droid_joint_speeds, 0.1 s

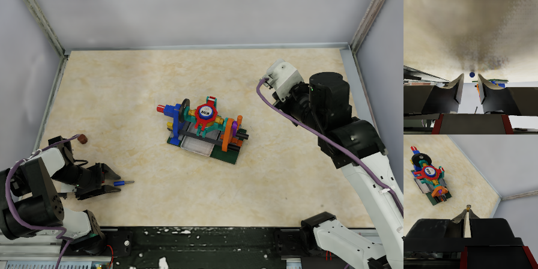R joints 22 55 68 -40 0 -32, 288 -214 308, 81 34 -48, 55 -71 44, 7. L joints 23 81 31 -45 22 -76, 180 275 15, 6 -38 -92, 99 17 -1, 36. Camera -167 -35 953, 49 4 -87, 1 -100 -4

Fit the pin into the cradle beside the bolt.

[0.00, 0.00, 0.00, 0.00, 0.00, 0.00, 1.00, 0.01, 0.02, 0.01, 0.00, 0.00, 0.01, 0.58]
